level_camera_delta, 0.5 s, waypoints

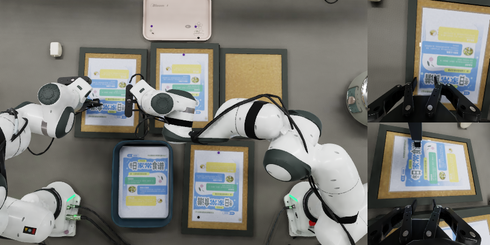R -173 1229 206, -31 93 18, 5 -17 98, 50. L -402 1235 188, 4 100 6, 100 -4 6, 55. Camera 1267, 0 100 9, 100 0 0

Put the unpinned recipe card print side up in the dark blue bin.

R494507500500500501499 L502511504500500500501
